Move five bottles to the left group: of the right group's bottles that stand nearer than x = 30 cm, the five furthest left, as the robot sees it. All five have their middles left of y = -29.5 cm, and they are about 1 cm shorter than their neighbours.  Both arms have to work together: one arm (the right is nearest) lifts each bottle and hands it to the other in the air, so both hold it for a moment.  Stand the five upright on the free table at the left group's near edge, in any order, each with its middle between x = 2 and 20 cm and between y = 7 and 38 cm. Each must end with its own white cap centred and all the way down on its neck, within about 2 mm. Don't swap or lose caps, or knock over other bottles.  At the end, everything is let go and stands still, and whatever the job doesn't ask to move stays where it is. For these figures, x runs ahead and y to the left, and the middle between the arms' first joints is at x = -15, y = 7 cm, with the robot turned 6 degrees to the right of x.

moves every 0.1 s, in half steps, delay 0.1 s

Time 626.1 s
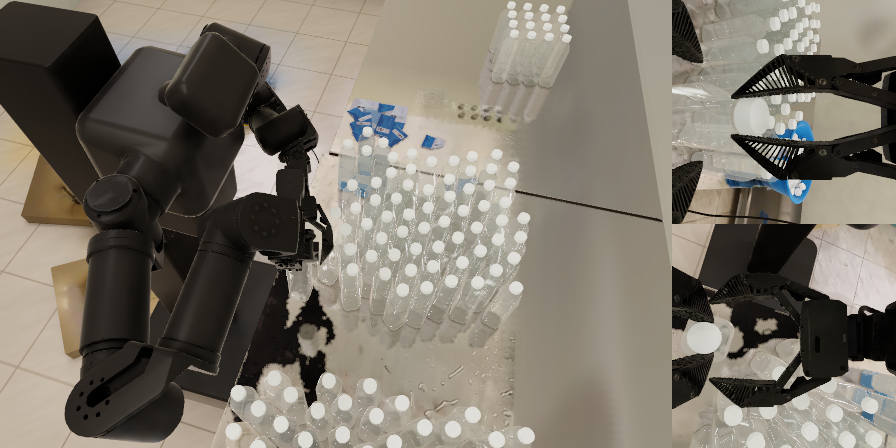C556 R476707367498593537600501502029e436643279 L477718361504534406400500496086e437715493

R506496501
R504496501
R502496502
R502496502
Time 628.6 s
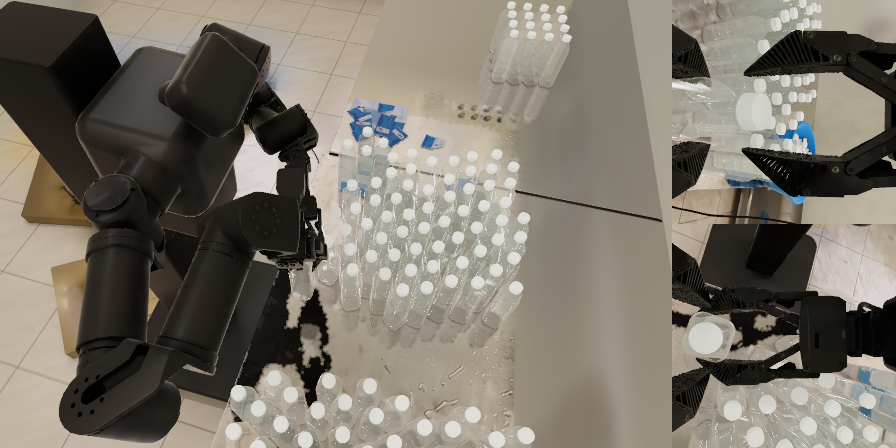C556 R477706367500593537600500502057e435642279 L477718361504534406400500496048e436715493

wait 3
L493504516
L488510533
L482524552
L477528561
L470530565
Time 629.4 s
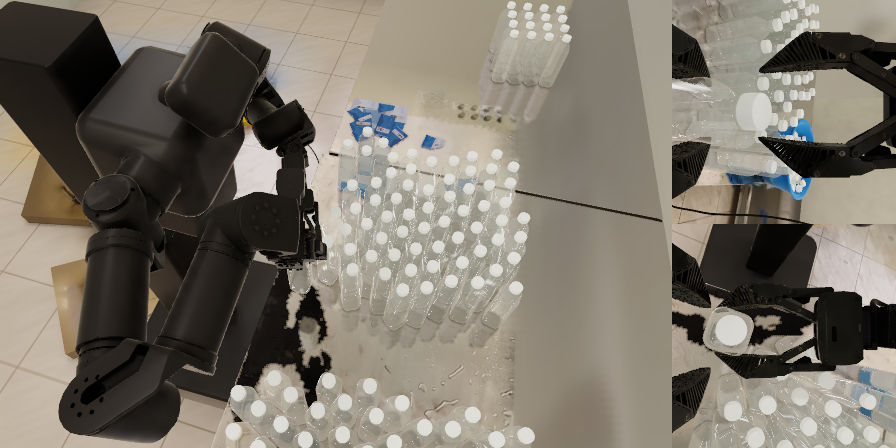C556 R477706367499593537600500502057e435641279 L474719368504533406400501496048e431709501

L470528565
L470526567
L470526567
L473526569
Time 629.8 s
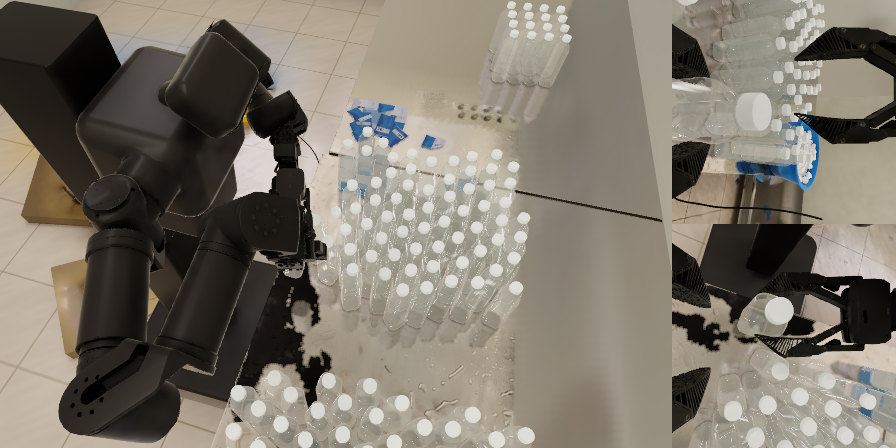C556 R477706367499593537600500502057e435641279 L469722380504532405400501497048e422695515

L475528570504496501490
L480526573504488501490
L480524573505482503490
L484522574505476505490
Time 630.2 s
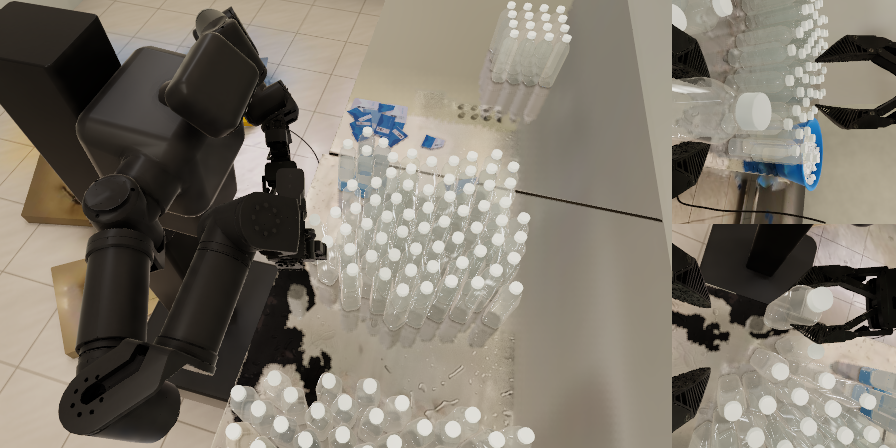C556 R477706367500593537600500502057e435641279 L465724393509532406400502491048e413677523

L490520575503474506490
L499518578503470506490
L505518578503468504490e426424468
L511514575503466504490e431436461
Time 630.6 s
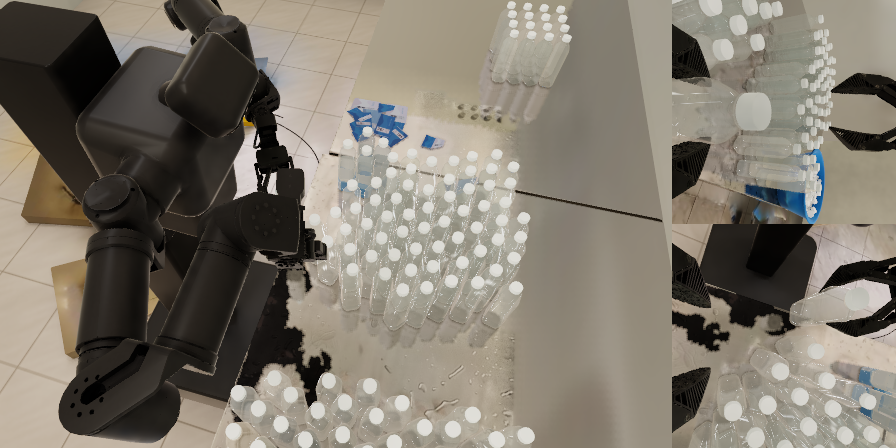C556 R477706367500593537600500502057e435641279 L465725407527532409404501472048e400660522

L519514574503464504490
L526512570502464502490
L530512568502464502490
L535512563502464502490
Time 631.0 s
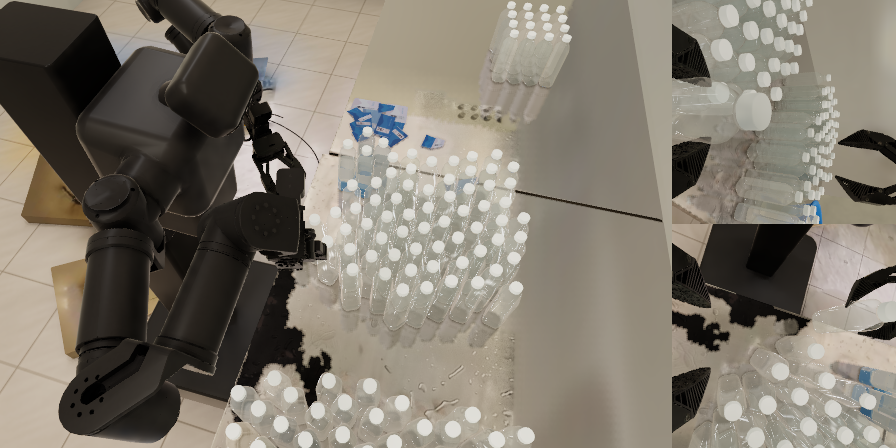C556 R477706367500593537600500502057e435641279 L471726421549533419415500448048e388650514

L538512560502464502490
L542512557500464502490
L543512555500464502490
L547516552500464502490e476516470
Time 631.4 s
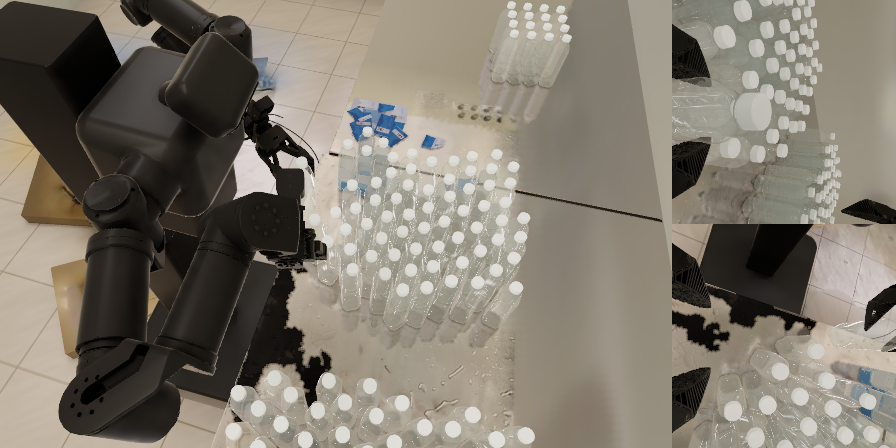C556 R477706367500593537600500502057e435641279 L479728434568534435431500428048e382649507

L548518550500466502490
L552522545500468500490
L553524543500470500490
L552530539500472500490e511550504
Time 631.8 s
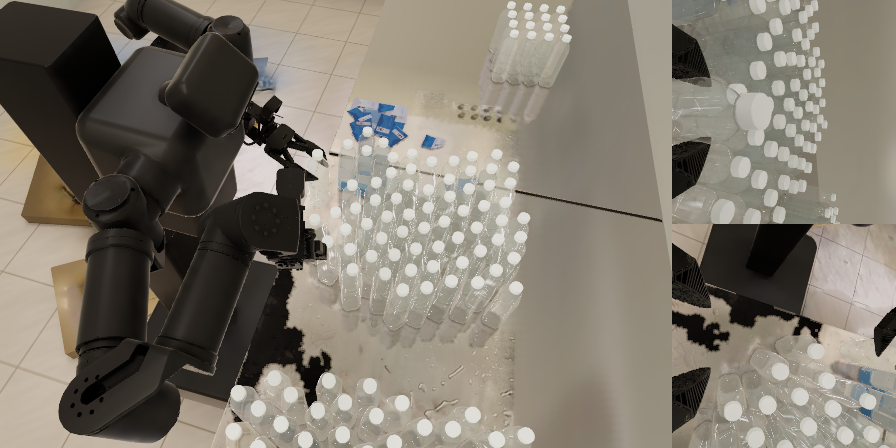C556 R477706367500593537600500502057e435641279 L490732444582535454451500413048e378654502

L550534535500474498490e519556513
L537540521500484500490
L530544517500486500490
L521536512502492500490
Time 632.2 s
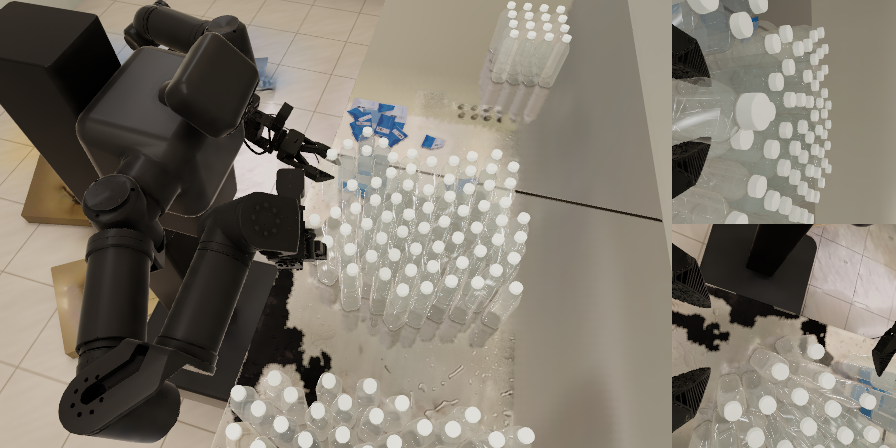C556 R477706367500593537600500502057e435641279 L499739450588534468466500406048e380664502

L511528506e522524518
L507524505e525518524
L504526499
L502528502
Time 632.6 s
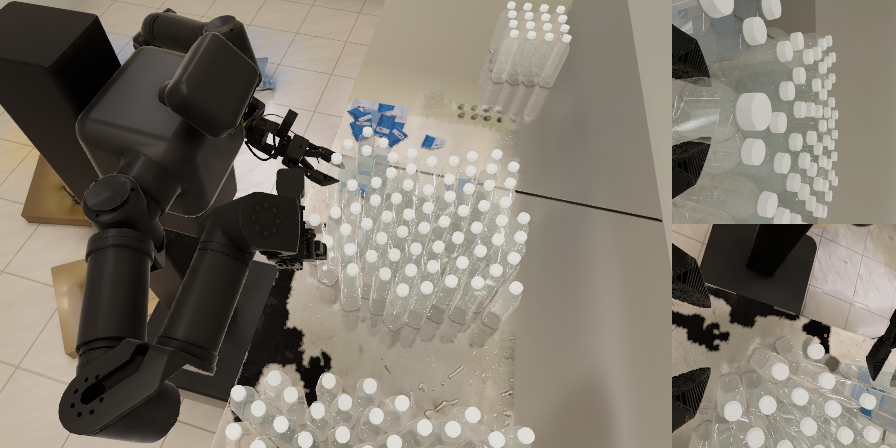C556 R477706367500593537600500502057e435641279 L502744452589534471469500405048e383670503

L500526502
L498526500
L500524498
L500516500e512510510
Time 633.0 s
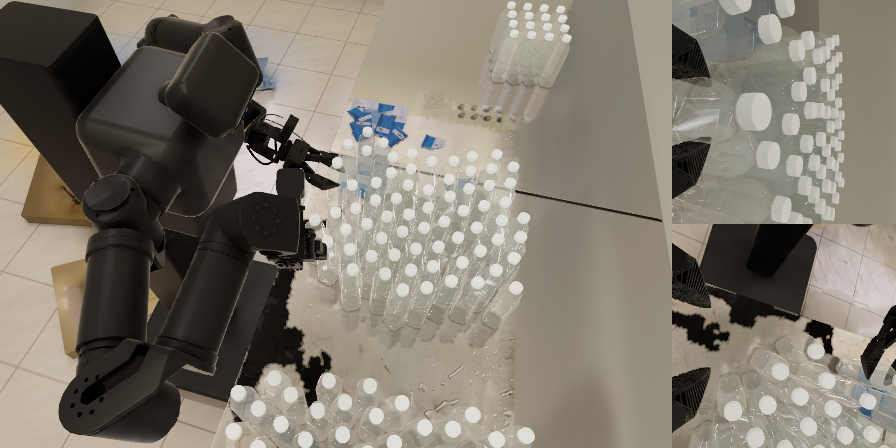C556 R477706367500593537600500502057e435641279 L502749452589534471469500405048e384674503

L500512500e513506512
L498514500
L498516500
L498510500
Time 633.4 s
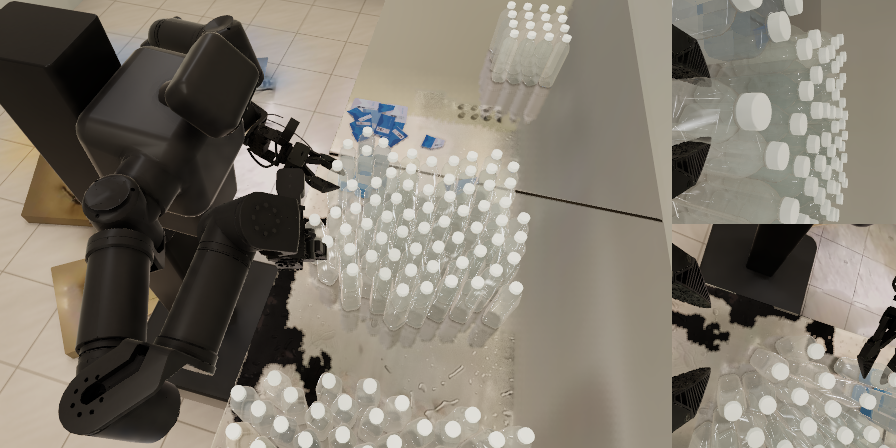C556 R477706367499593537600500502057e435641279 L502751452589534471469500405048e386675503

L500508500
L500512500
L498510500
L498506500500500500514
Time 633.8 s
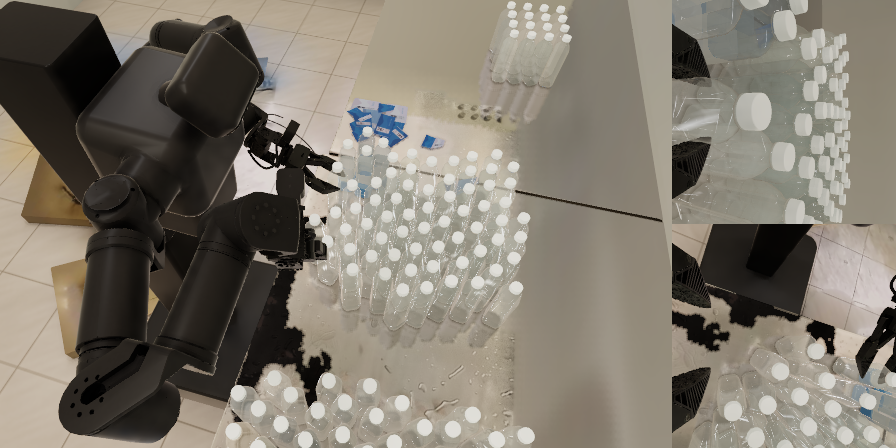C556 R477706367499593537600500502057e435641279 L502753452589534471469500405048e386677503

L498504500500500500513
L498504500500502500511
L496510501502502502505
L494512503
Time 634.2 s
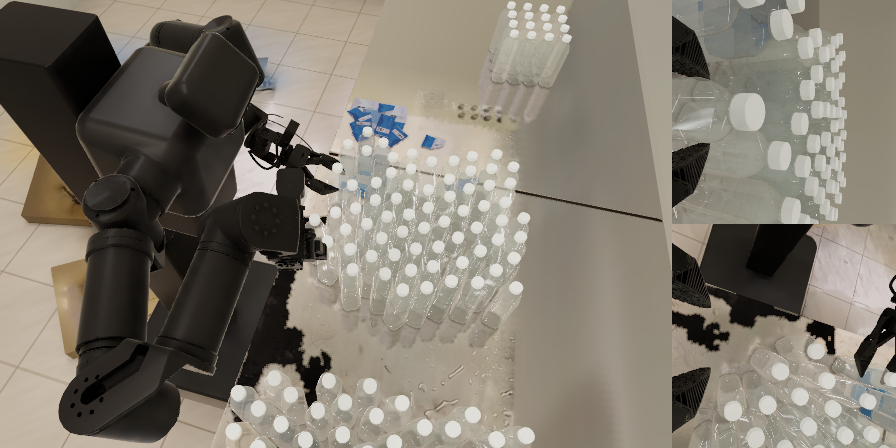C556 R477706367499593537600500502057e435641279 L502752451589533470468500405059e386677503

L496508503
L498506502
hold
hold
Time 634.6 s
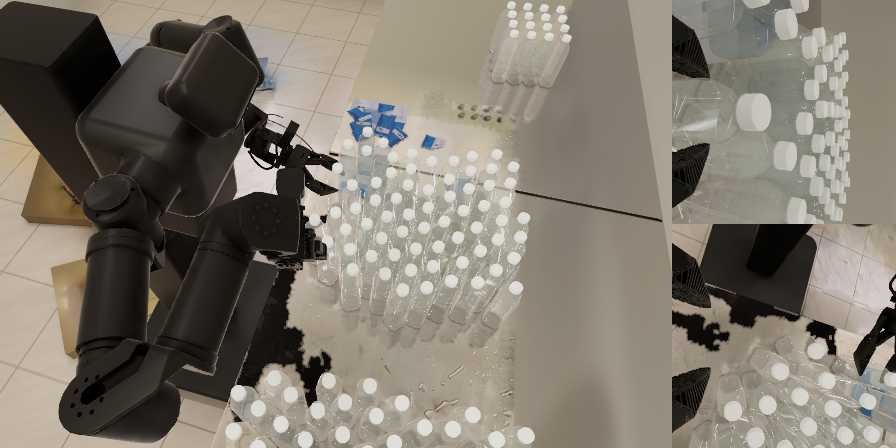C556 R477706367499593537600500502057e435641279 L502753452589534470468500405059e386677503

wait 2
L500482500
L500462500498500498500
L500432500497500494500
L500414500498500492500
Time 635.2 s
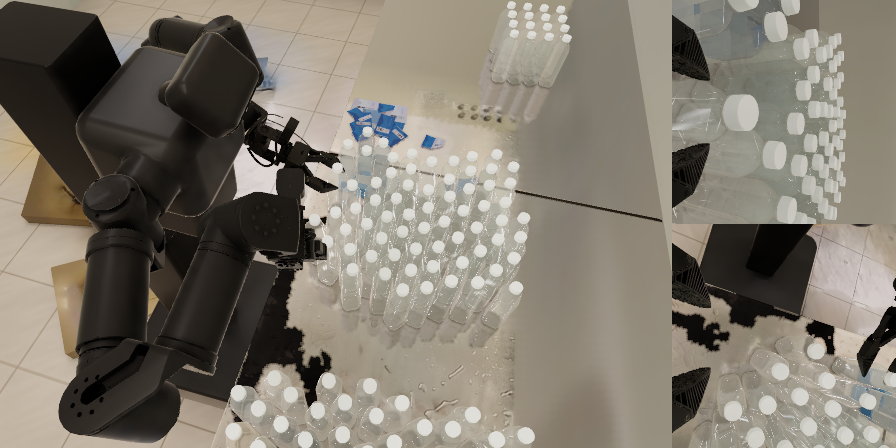C556 R477706367499593537600500502057e435641279 L502748452589533470468500405059e386674504

L500398500496500489526
L498392500496500489526
L497416484496504491521
L497440466496508491509
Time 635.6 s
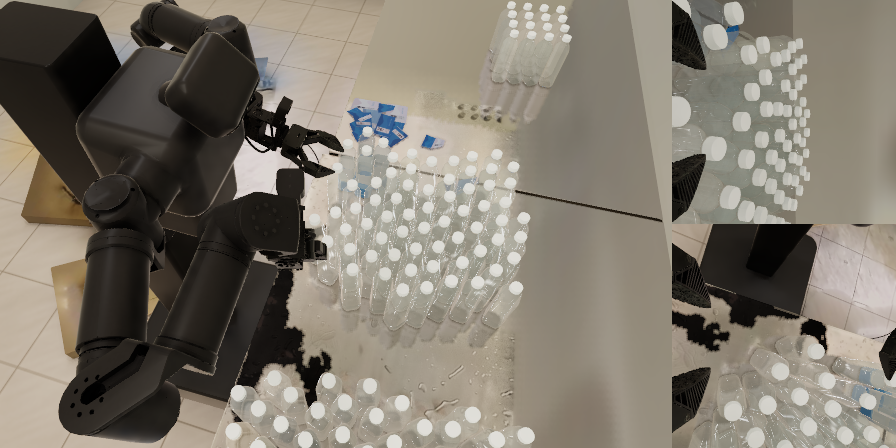C556 R477706367499593537600500502057e435641279 L502729451591526469468500405080e383664506

L499470445496514493500
L498488429497518494500
L499496423497520494500
L501496422497522494500e514542499
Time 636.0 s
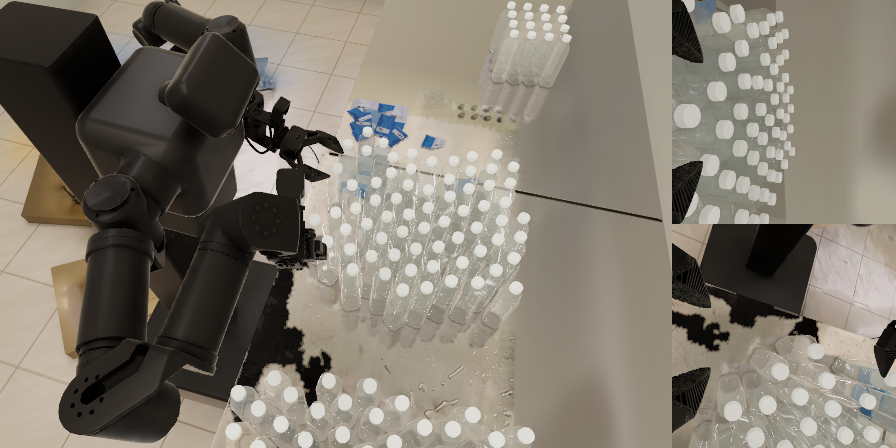C556 R477706367499593537600500502057e435641279 L502724440589521459458500409086e385665507

L499498423498524498500e516540501
L500498427498524500500
L501492424498526498500
L501492422497526496500
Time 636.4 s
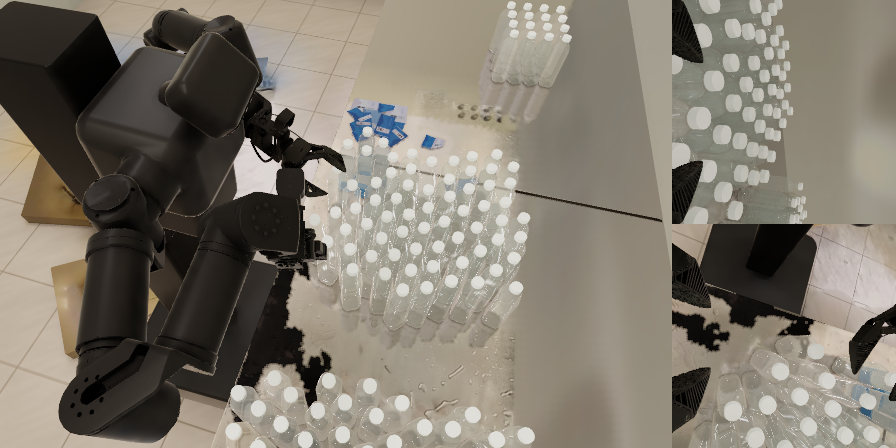C556 R477706367499593537600500502057e435641279 L501725425581520445443500418086e389673509

L499492423498528498500
L497492423500530498500
L499490423499530496500
L499492423498530498500e546556495
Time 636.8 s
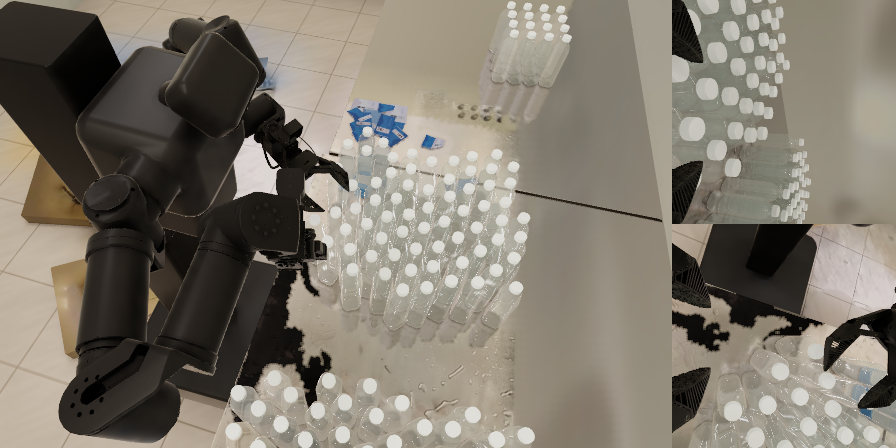C556 R477706367499593537600500502057e435641279 L500725410568520429428500431086e398682512

L500492425498530498500e547558491
L502490426497528496500
L500492425498528498500
L500496425500528498500
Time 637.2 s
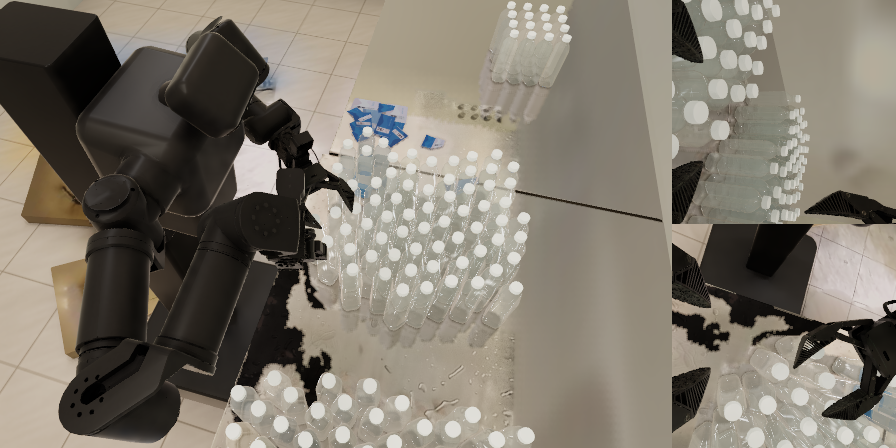C556 R477706367499593537600500502057e435641279 L500725394551520416415500448086e408693510

L500494425499528496500
L500494425498528498500
L500494425500526500500
L502492426502524498500
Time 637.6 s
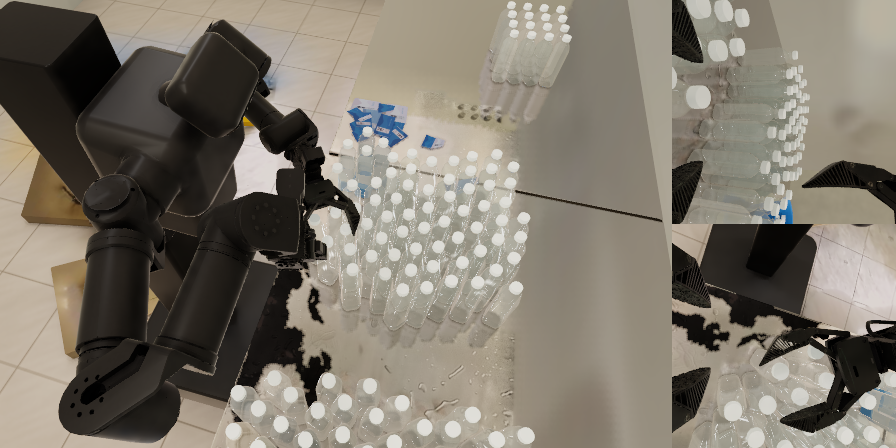C556 R477706367499593537600500502057e435641279 L498726379533520408406499466086e422704506

L500490425504524499500
L500494425506522501500e568548440
L500484425506520501500e569544434
L501482431508518500500
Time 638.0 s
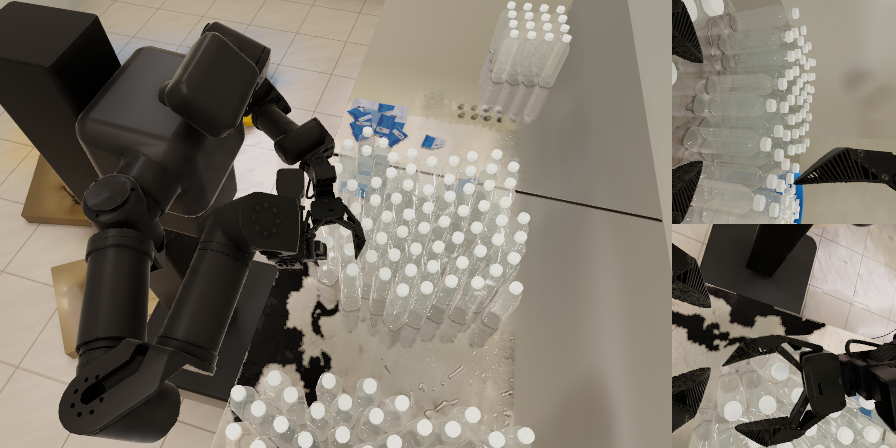C556 R477706367499593537600500502057e435641279 L498727365518526405402499481086e436713497

L501482455504512497500
L501468453506508499500
L496464440511508502500
L498446439504506497500
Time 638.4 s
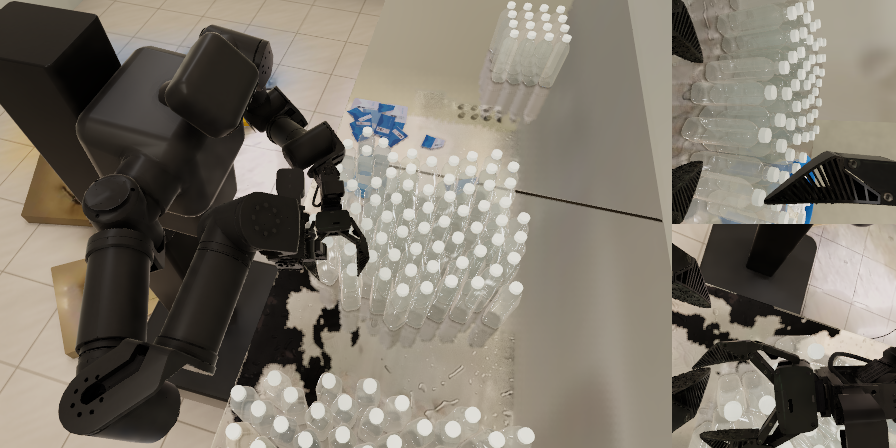C556 R477706367499593537600500502057e435641279 L498725355510533406401499489086e447718486

L499456455
L497476476
L498486490
L497496496
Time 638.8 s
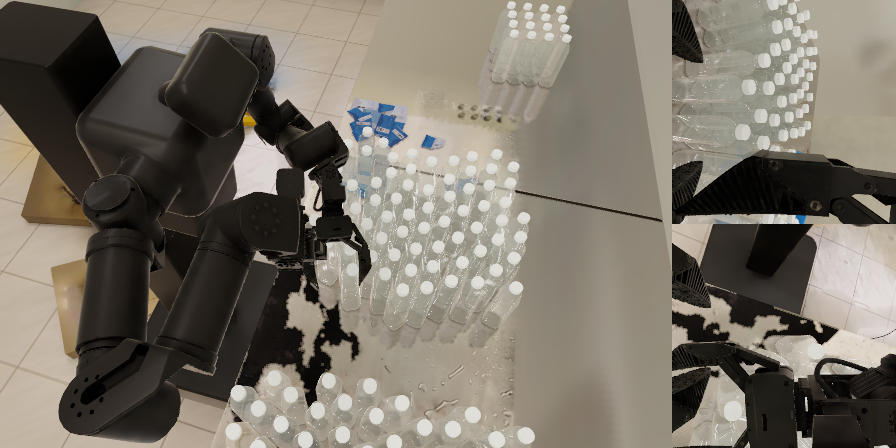C556 R477706367499593537600500502057e435641279 L498719348509534406400500491086e454720477

L497496496
L497496496
L498496498
L498496498
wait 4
R514498499502502500500e498502498
R551498488508512500500e491510496
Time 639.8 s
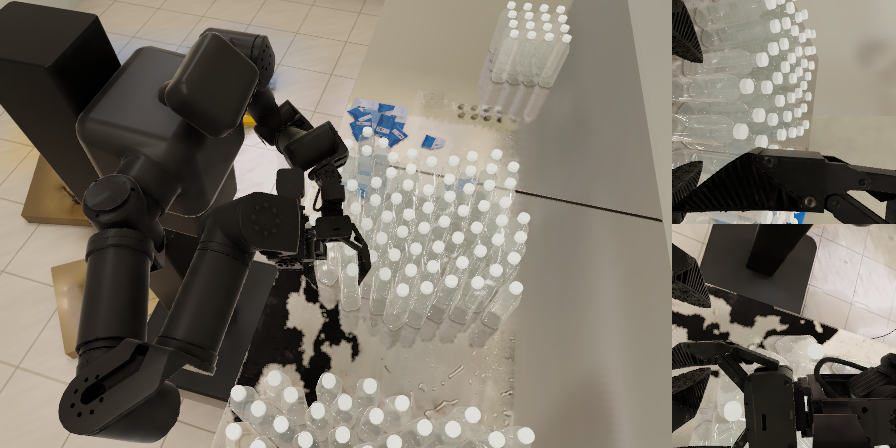C556 R477706367500593538600500502057e435642278 L498718348509534406400500491086e454720477

R596502461515526501500e480520492
R629520420515538501500e469528490
R636544371511546502500e464530491
R617570328503546504500e460530492
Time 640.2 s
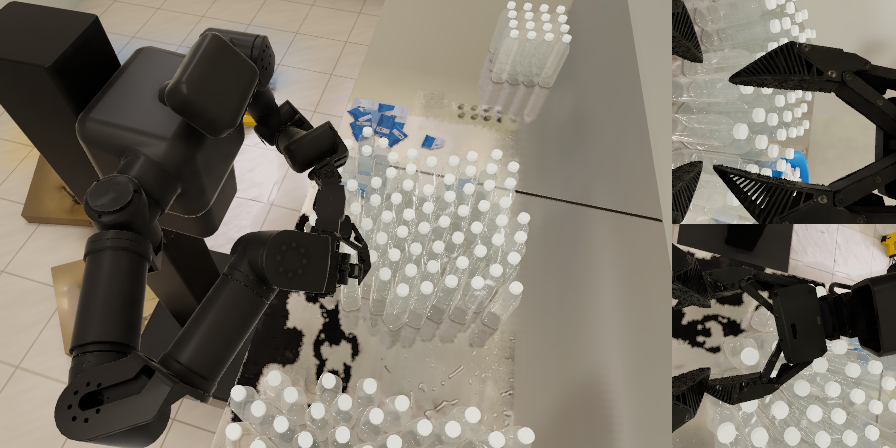C556 R499707356510589545598498483057e431645277 L498718348509534406400500491086e454720477

R583590298493544507500e460526492
R542598298490538510500e464522495
R509586329488528511500e471516496
R493558389491518508500e481508498
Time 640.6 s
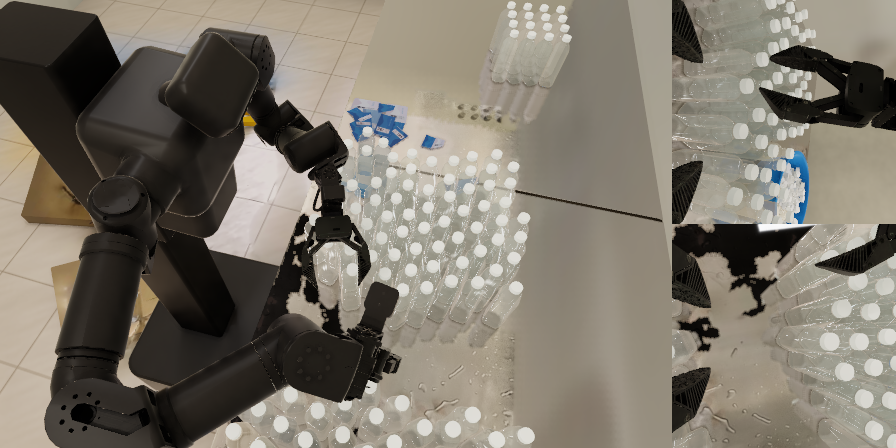C556 R515723317519591536590499457057e424650276 L498718348509534406400500491086e454720477

R494526458497508505500e492504500
R498508490
hold
hold
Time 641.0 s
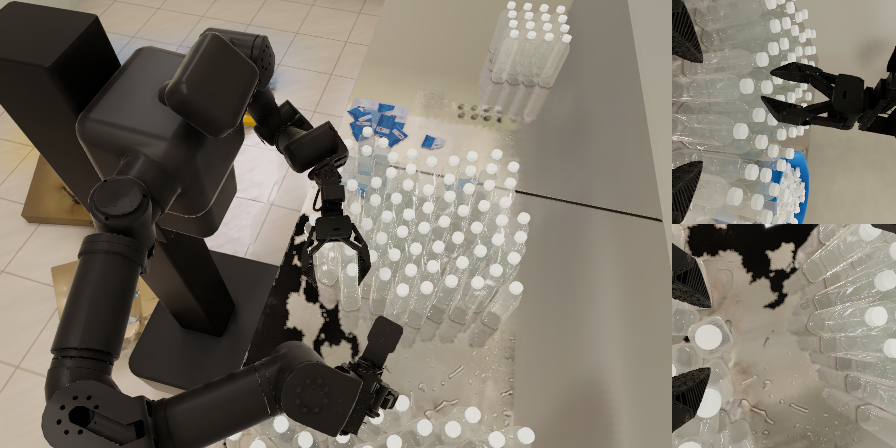C556 R514728308518593532588500452057e422651276 L498718348509534406400500491086e454720477

hold
R500504500500500500482
R500508502500500500482
R500518502500500500487
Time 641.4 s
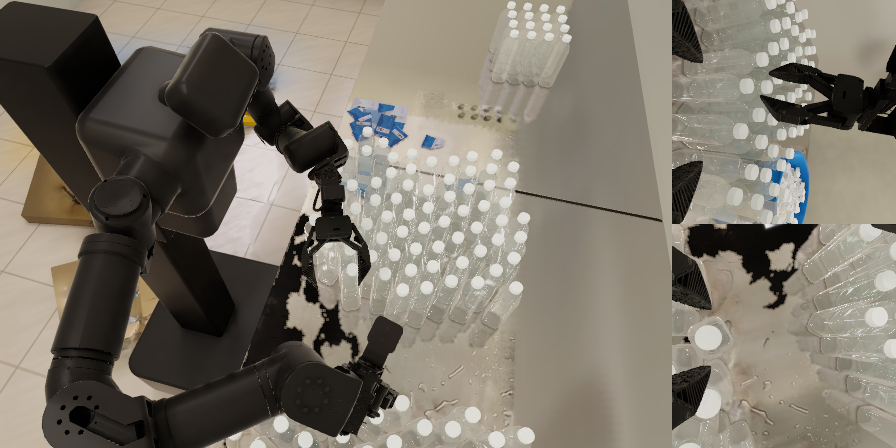C556 R514728308518593533588500452049e422651276 L498718348509534406400500491086e454720477

R500528500500500500495
R498534500
R498534500
R498532500
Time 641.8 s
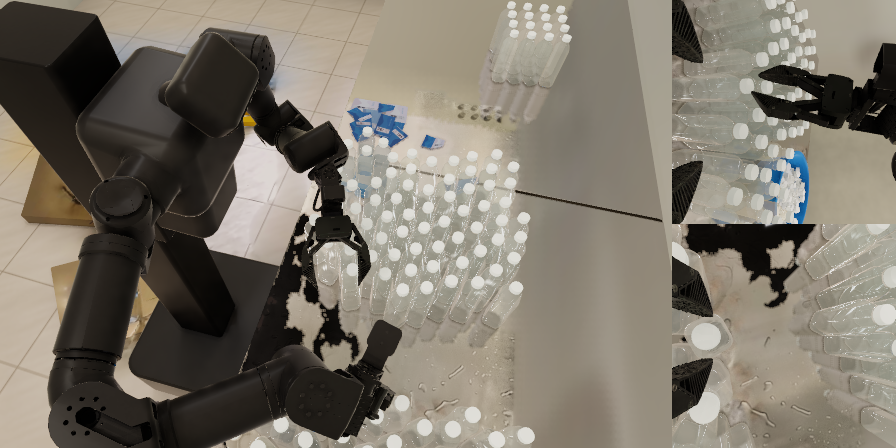C556 R514733308518593533588500452041e423652276 L498718348509534406400500491086e454720477

R498534498
R498534500
R496534501
R496522501
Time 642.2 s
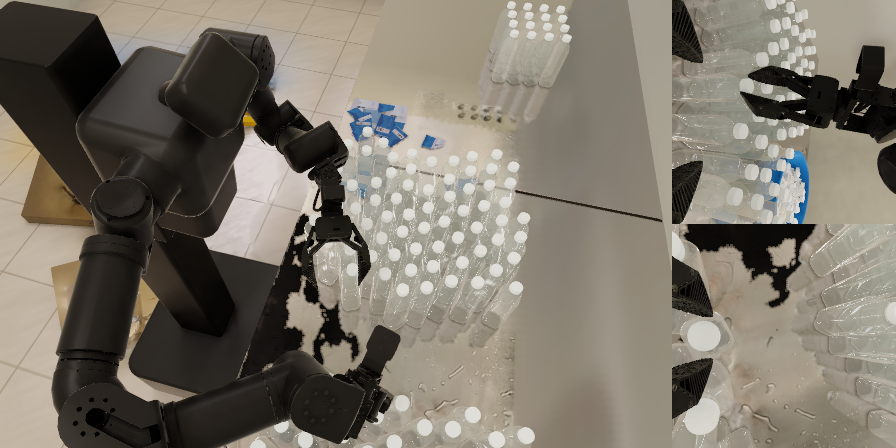C556 R515739308518593533588500452041e423654276 L498718348509534406400500491086e454720477

R498510498
R500504500
R500502500500500500460
R500502500500500500460
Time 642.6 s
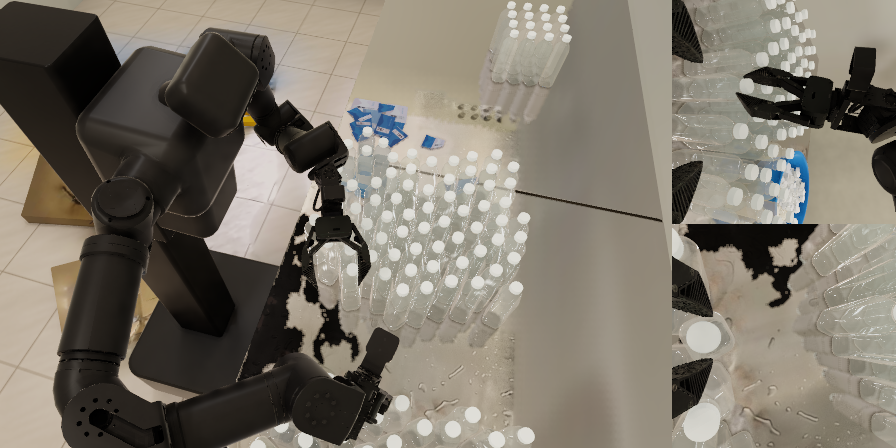C556 R514741308518593533588500452036e423655276 L498718348509534406400500491086e454720477

R500500500500500500469
R498498500500500500472
R498494500500500500472
R500490500500500500472
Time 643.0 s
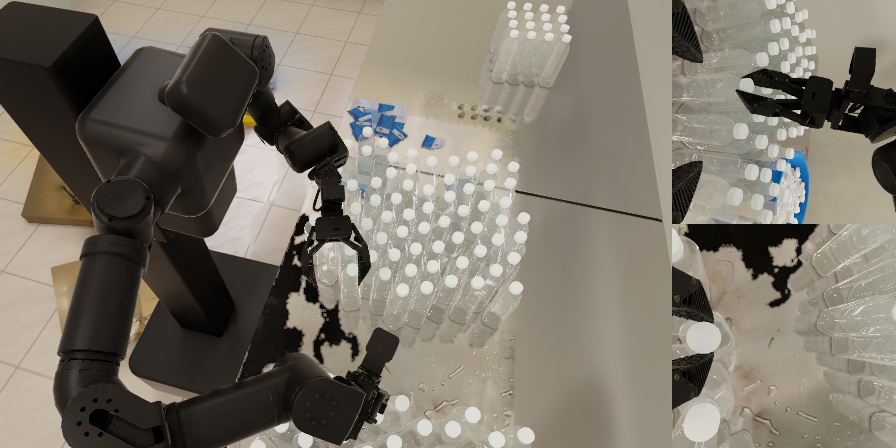C556 R514741308518593533588500452029e423655276 L498718348509534406400500491086e454720477

R499480504
R500470510
R496454529502494498490
R492446544502488498490
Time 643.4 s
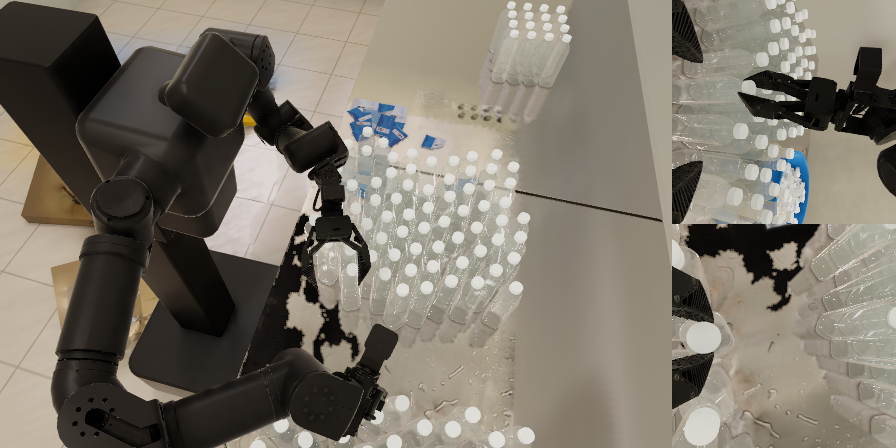C556 R513738310517593533588501452029e423654276 L498718348509534406400500491086e454720477

R487442560500482498490
R482442567499478496490
R482440573501472496490
R479442571500472498490
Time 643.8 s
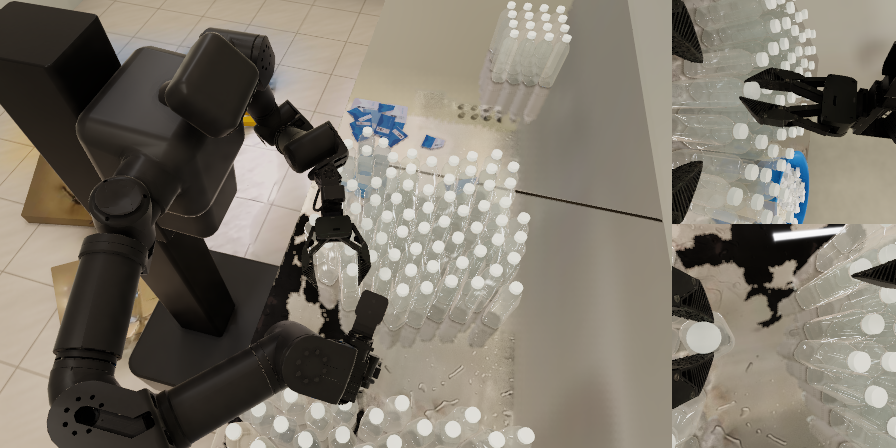C556 R508728322512593535593501464029e423651276 L498718348509534406400500491086e454720477

R481442571499472496490
R482442575501470496490
R482444573499472496490
R482444573499472496490
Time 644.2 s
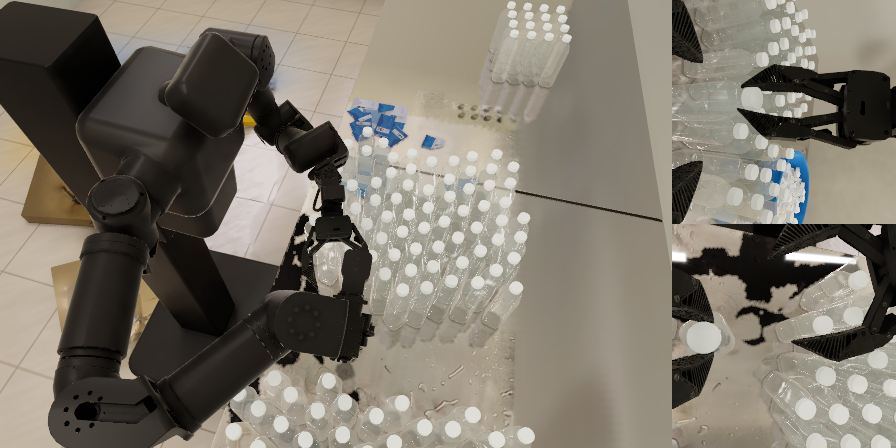C556 R503718336505593537599502483029e426649276 L498718348509534406400500491086e454720477

R481446571501474496490
R482448567502480498490
R486458552500486498490
R492466542499490496490
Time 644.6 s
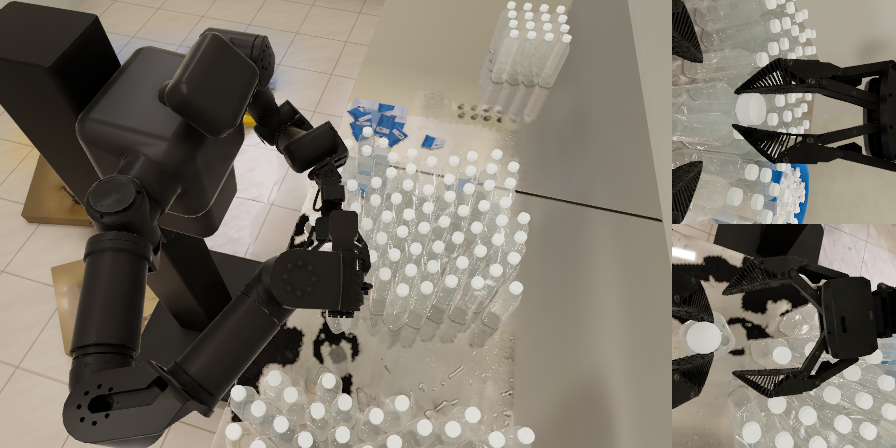C556 R498709350499593538600501498029e432647278 L498718348509534406400500491086e454720477

R496480523500494498490
R502488510
R502494500
R504494499
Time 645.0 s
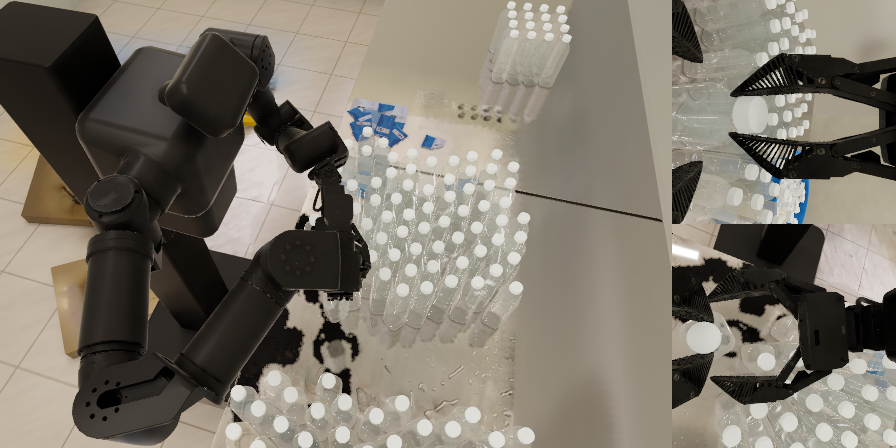C556 R497707354498593538600501502029e435646278 L498718348509534406400500491086e454720477

R504496499
R502496500
R502496500
hold
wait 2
